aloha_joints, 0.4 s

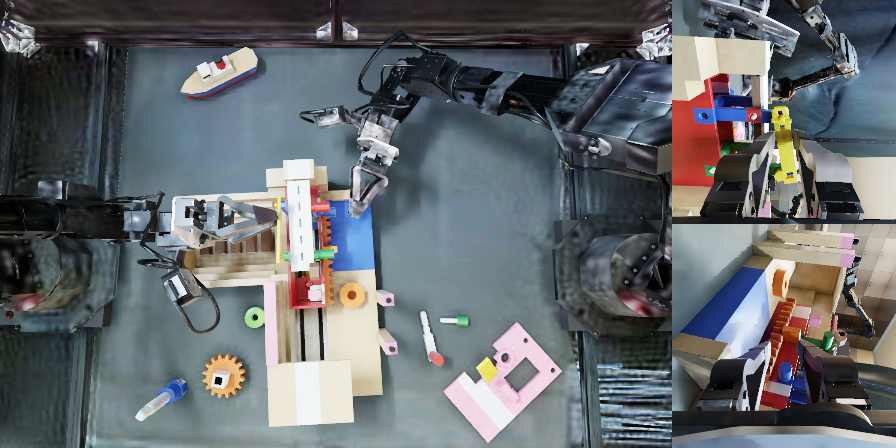R joints -40 42 1 69 92 -52, 106 -33 83, -90 38 -24, -26 -1 97, 26. L joints 22 9 68 22 -79 83, 72 90 161, 0 -100 0, 5 0 100, 15. Camera 0 1 699, 12 0 -99, 1 -100 0
[0.389, 0.163, 1.187, 0.382, -1.375, 1.445, 0.25, -0.701, 0.735, 0.009, 1.204, 1.612, -0.912, 0.42]

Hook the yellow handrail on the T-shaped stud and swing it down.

[0.400, 0.161, 1.187, 0.397, -1.367, 1.452, 0.00, -0.701, 0.735, 0.009, 1.204, 1.612, -0.912, 0.43]
